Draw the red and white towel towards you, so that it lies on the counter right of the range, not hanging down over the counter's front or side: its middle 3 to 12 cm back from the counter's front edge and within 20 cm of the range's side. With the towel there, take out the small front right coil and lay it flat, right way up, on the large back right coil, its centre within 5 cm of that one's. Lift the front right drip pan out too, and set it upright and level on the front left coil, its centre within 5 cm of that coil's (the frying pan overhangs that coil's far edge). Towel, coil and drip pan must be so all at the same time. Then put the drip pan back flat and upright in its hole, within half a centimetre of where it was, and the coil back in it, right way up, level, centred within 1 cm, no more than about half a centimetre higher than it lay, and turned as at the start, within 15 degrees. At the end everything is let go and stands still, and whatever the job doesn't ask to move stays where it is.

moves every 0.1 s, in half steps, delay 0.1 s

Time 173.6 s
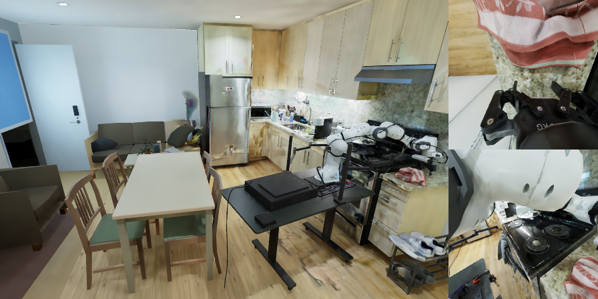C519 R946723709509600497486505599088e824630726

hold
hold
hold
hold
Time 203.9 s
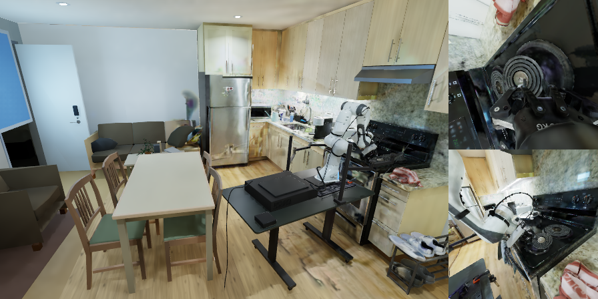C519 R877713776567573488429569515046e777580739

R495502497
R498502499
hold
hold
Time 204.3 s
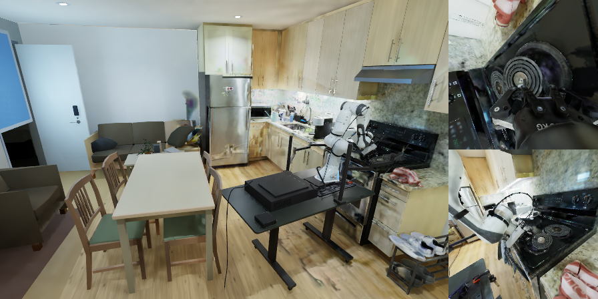C519 R877713776567573488429568515046e776580738

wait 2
R496500501
R490498502
R487498505500500502500
R483496506
R487496505
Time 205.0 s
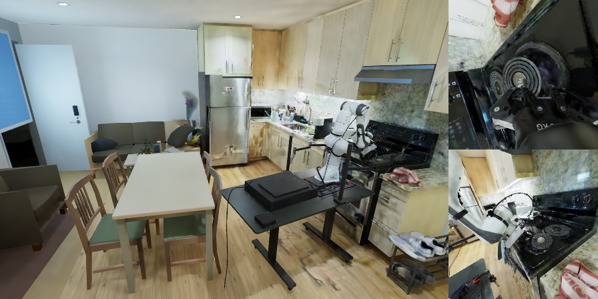C519 R875713776567573487428568516046e776580738

R491496504
R495496503
R497496505
R497496505
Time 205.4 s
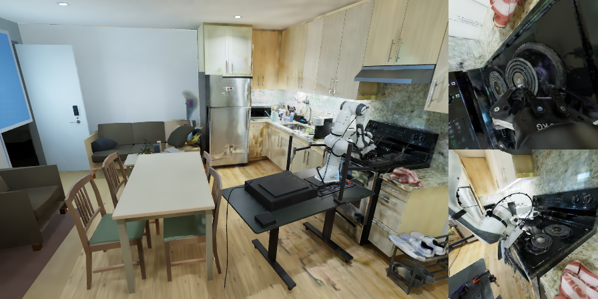C519 R874713776566574487428568516046e775580738

R497496505
R497498505
R499498504
hold
hold
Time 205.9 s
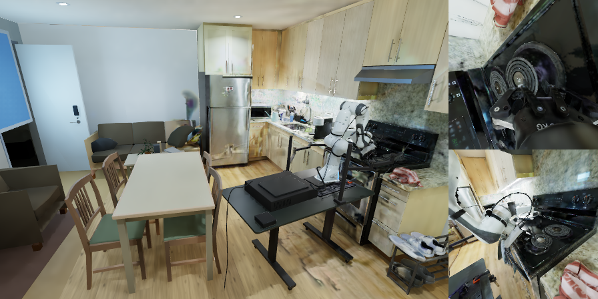C519 R874713776567573488428568515046e774580738

hold
hold
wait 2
R504504501500500506500
R507508504501500512500
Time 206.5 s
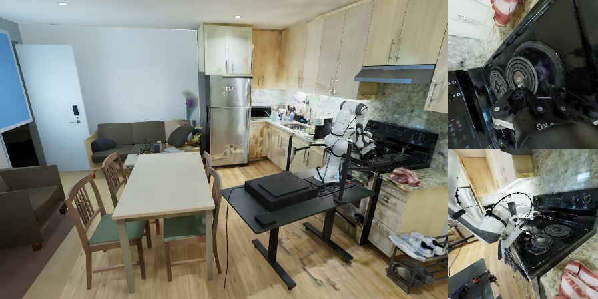C519 R874713776566574487428567515046e774580738

R512510507504500516507
R519512510504498517507
R525516508505498511507
R527520508504498507500
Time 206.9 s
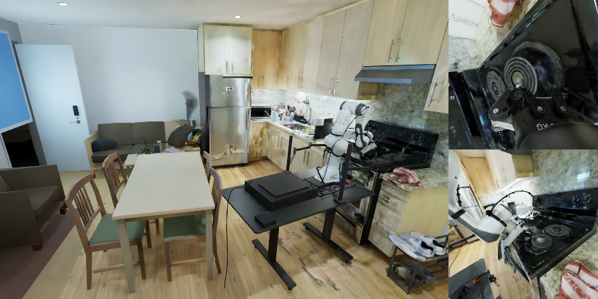C519 R874712777562578487424563516053e775580738

R529528507503498505500
R524528506503498505500
R526526506503498505500
R530524503503498505500
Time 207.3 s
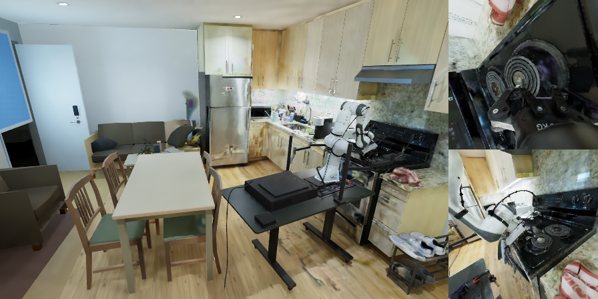C519 R876713777561578487424562517054e777580738

R530522503
R525520502
R519520503
R515520502
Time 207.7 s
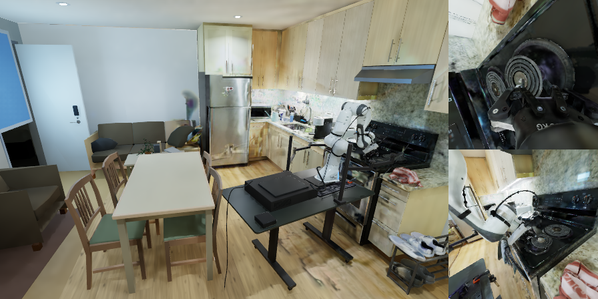C519 R878714777561578487423562516054e778581739

R515518502
R513518503
R513516503
R509512502
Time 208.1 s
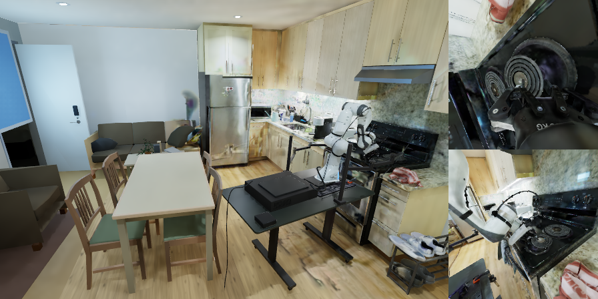C519 R879715777560579488423561517054e780582739

R505508503
R503502503
hold
hold
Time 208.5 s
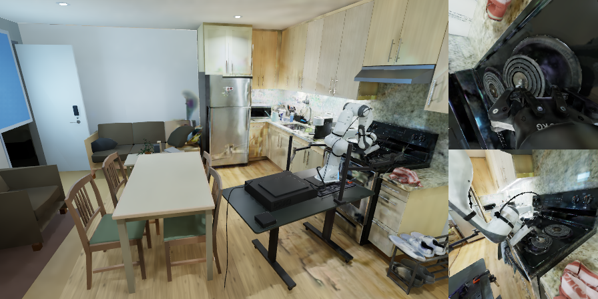C519 R880716777559580489422560517054e782583739

R496498501
R496498501
hold
hold
R499498496
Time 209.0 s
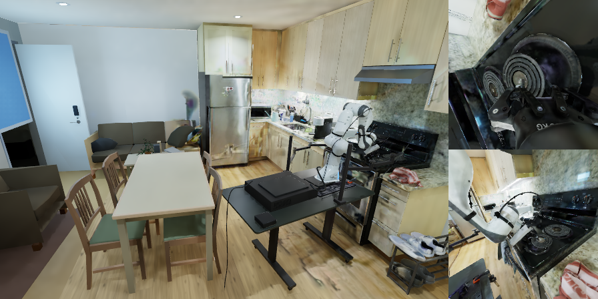C519 R880716778559580489422560517054e782583739

R499498496
R499498496
R499498496
R499498496
R499498496
R499498496
R497498497
R497498497
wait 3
R498490499497500488500
R498482499495500479500
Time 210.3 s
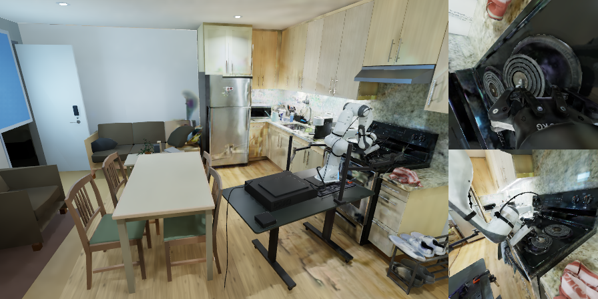C519 R880716777560580489422561517054e781583739

R498476499493500471500
R496472499492502469500
R494472501491502465491
R492470502491502463491
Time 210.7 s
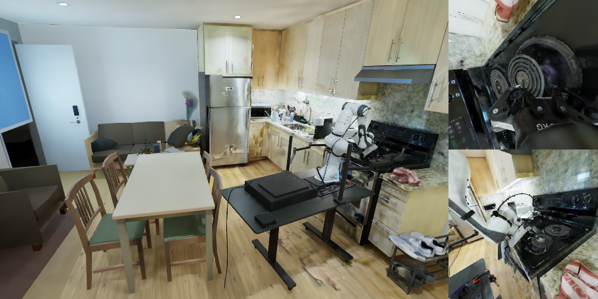C519 R880714777571570488432572514053e779582740

R491470504492502461488
R493466506492500461495
R494466508493500463490
R496466507493500465494
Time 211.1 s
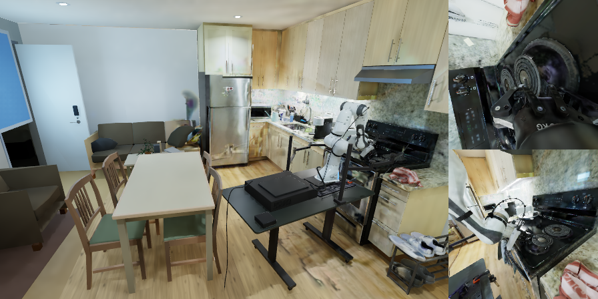C519 R878711777582555484446583511040e777581742

R498464507494500467490
R498466509494500467495
R500468508494500467487
R501470510493500465491
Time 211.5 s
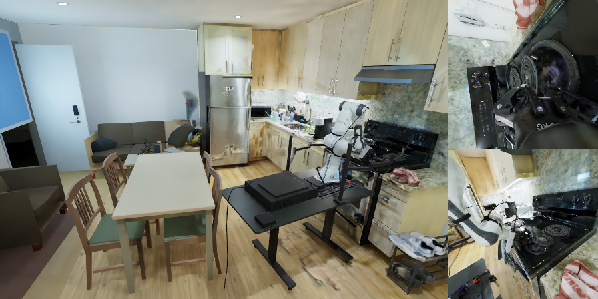C519 R878707776590541483460591509029e776581744

R499486511496500474471
R499502511496498484478
R501508510498498492480
R504504509497500495489
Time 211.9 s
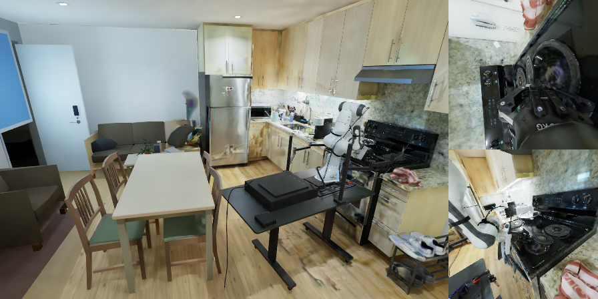C519 R877705777593532483469595508009e777582745

R504504509497500497493
R504504509498500499493
R502504510498500499493
R502504510
R502504510
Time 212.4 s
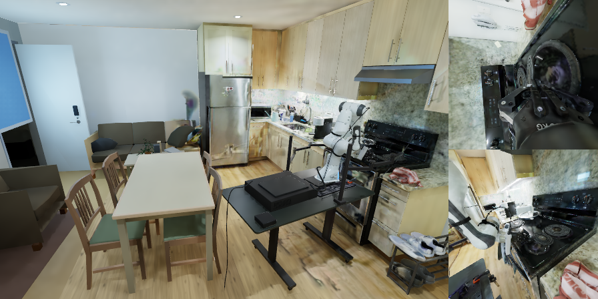C519 R877705777594531483470595507007e777582746

R504504507
R505504503
R506504500
R503502497
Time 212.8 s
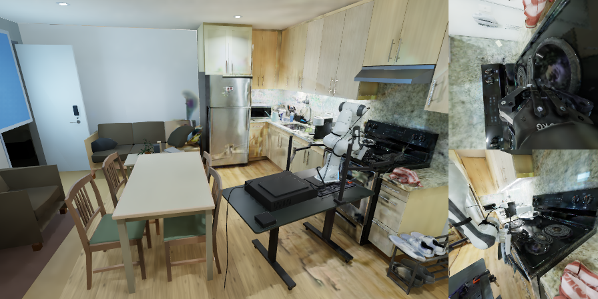C519 R877705778594530483471595506007e778582747

R503502497
R501502496
R499502496
R499502496
